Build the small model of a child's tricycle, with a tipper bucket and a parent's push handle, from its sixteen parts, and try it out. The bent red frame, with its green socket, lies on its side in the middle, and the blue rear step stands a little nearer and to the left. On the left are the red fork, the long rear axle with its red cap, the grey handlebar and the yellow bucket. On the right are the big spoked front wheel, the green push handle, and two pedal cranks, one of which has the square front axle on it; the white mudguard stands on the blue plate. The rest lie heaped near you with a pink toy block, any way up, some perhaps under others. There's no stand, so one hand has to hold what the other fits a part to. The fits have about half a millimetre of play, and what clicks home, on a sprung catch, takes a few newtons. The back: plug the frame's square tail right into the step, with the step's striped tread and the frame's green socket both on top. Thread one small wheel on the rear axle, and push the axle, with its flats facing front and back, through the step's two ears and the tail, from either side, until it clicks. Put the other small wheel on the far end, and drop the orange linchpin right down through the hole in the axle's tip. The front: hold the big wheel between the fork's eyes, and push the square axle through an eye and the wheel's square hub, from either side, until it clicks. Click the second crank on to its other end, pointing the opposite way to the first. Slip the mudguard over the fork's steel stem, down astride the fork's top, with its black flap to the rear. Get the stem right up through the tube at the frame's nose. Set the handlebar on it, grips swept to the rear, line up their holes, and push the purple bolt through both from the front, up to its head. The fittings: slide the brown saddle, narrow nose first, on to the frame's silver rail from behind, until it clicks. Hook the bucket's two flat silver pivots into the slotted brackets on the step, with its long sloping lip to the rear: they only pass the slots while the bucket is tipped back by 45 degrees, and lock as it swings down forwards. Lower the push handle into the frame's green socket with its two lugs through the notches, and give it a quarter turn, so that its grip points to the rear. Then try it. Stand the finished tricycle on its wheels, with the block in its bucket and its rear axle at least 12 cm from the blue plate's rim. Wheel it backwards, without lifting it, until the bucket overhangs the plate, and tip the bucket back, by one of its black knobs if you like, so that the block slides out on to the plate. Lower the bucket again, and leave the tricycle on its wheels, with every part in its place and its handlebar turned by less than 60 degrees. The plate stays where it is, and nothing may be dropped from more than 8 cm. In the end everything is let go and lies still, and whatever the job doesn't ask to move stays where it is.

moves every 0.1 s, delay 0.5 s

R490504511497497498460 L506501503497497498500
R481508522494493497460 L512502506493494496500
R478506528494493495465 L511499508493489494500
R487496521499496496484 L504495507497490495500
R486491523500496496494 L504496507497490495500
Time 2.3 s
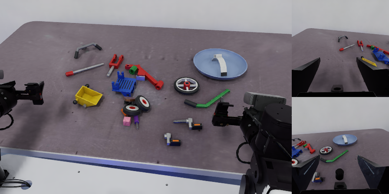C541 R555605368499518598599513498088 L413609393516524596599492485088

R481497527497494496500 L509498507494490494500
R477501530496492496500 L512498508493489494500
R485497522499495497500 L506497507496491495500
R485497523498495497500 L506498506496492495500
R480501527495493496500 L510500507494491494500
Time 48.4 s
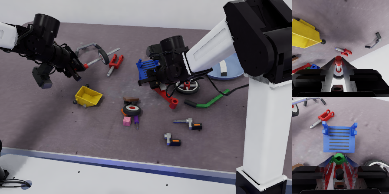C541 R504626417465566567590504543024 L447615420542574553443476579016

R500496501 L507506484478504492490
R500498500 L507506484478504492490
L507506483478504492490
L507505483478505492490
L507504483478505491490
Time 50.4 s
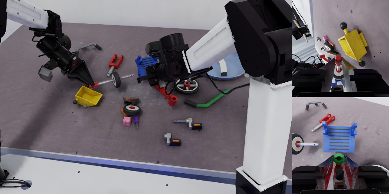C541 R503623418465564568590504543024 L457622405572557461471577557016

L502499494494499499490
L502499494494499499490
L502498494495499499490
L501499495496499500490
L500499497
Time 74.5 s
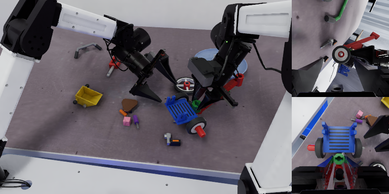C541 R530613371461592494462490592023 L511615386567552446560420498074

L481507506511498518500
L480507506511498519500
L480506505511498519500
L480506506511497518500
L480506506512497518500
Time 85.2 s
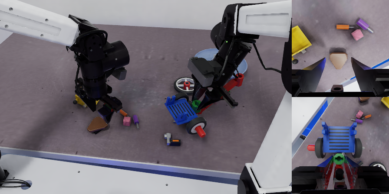C541 R530613371461592494462490592023 L464626375498600501571502430062

L502500503497493500472
L503500506494486500472
L502501507493481500485
L502501506492480500500
L503501506492480500500
L503501506492479500500
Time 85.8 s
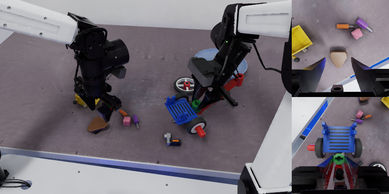C541 R530613371461592494462490592024 L465625376498600499574501433044

L502501506492480500500
L502501506492480500500
L503501506492480501500
L503501506492480501500
L503501506492480501500
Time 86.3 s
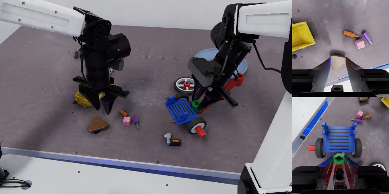C541 R530613371461592494462490592024 L466625380501599487591494459035

L502500506492480501500
L503501506492480500500
L503501506492480500500
L503501506492480501500
L503501507492480501500
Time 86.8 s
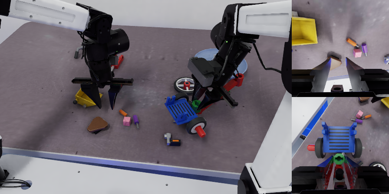C541 R530613371461592494462490592024 L468625383507597477599490490035

L502501507492480501500
L502501506492480501500
L503501506491480501500
L504501507491480501500
L503502506492480501500
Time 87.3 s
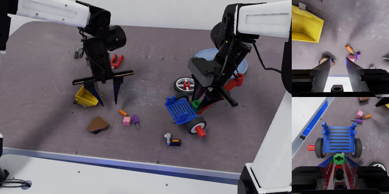C541 R530613371461592494462490592024 L470625387515594470598490519035

L503501506493481501500
L502502505495486500500
L502503505494487500500
L502503505493485501500
L501503504494488501500
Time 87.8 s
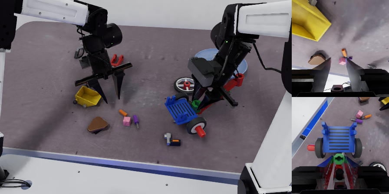C541 R530613371461592494462490592024 L472625390526590466587494550035

L500502502497493501500
L500502501499497501500
L499502500
L499502499
L499502499
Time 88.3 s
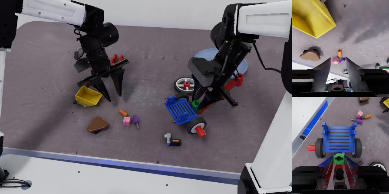C541 R530613371461592494462490592024 L474625393534587465573499568035

L499502499
L499502499
hold
hold
hold
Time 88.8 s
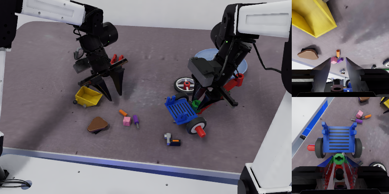C541 R530613371461592494462490592024 L474625393534587465572500570035

hold
L501499499505501504500
R500500500500500501490 L503498497509501509500
L503497498509500508500
L503497499509500508500
L501498499511499511500
L500497500509499508500
L500497501505500503500
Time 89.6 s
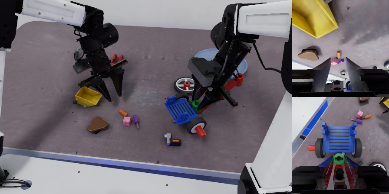C541 R530613371461592494462490592024 L474625392529590469572501569035

L498499503
L498499502
L499499502
L499499502
L499498502
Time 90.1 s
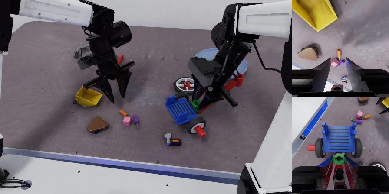C541 R530613371460592494462490592024 L476625390518596480573500568035

L499498501
hold
hold
hold
hold
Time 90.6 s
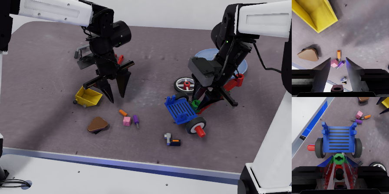C541 R530613371460592494462490592024 L476625391518596480573500568035

L502509499
L503516497500499501500
L505518497
L504515497
L504512498
L503511498
L503511498
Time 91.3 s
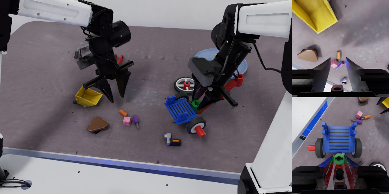C541 R530613371460591494462490592024 L476627391518597481573500569035

L502510498
L502510498
L502510497
L502508498
L502505499
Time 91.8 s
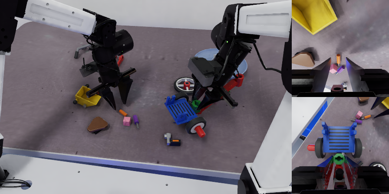C541 R530613371460591494462490592024 L477632390518597481572500569035

L501503499
L501503499
L501503499
L501503499
hold
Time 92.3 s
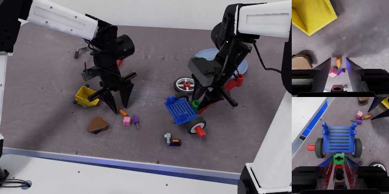C541 R530613371460591494462490592024 L477634389518597481572500569035

hold
hold
hold
L500500499499500500465
L500500500499500500465
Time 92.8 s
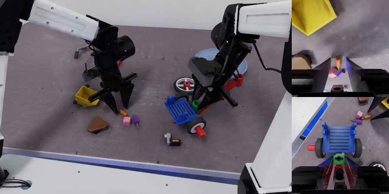C541 R530613371460591494462490592024 L478635389518597481572500569035

L500500499499500500480
L500499500500500500492
L500499500500500500492
L500499500500500500492
hold
hold
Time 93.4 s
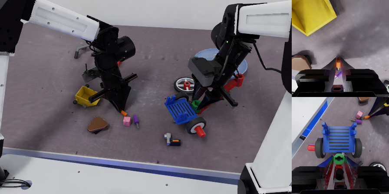C541 R530613371460591494462490592024 L478635389517597481572501569009

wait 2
L501484500501502499493
L502468499502503498493
L505467499506508496493
L508475498509513494492
L510483498511516493492
L511483500512517492493
L512484501513517492492
L512485501513517492493
L512486501513517492493
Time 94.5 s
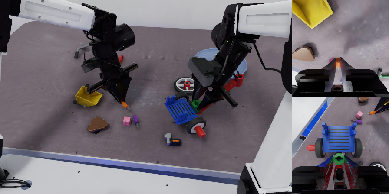C541 R530613371460591494462490592024 L480625389521597485577493563009

L513486502513517492493
L513487502513517491493
L513487502513517491492
L514487501513517491493
L515486500513518491493
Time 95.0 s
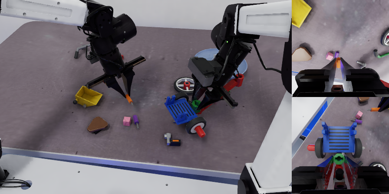C541 R530613371460591494462490592024 L484617387530595495589475539009

L515487500513518490493
L516487500513518490493
L516487500513518490493
L516486500513518489493
L516486500513518489493
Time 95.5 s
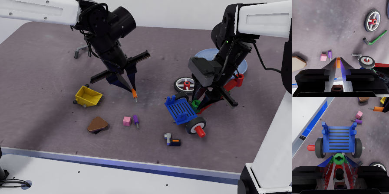C541 R530613371460591494462490592024 L490612387542591503591458507009

L517487500514518489493
L516487499514518490493
L516487499514518490493
L516487499514518489493
L516487499513518489493
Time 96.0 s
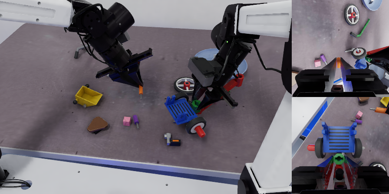C541 R530613371460591494462490592024 L495608387554584506583449479009

L516487499513518489493
L516487499514518489493
L516489499514518489493
L516490499514518489493
L515491499513518489493
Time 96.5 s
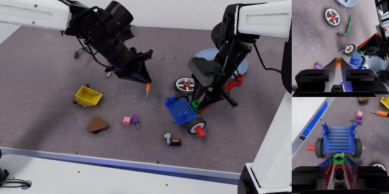C541 R530613371460591494462490592024 L500604386565576504567445449009

L515491499513518489493
L515491499513518489493
L515491498514518489493
L515490498514518488493
L515490498514518488493
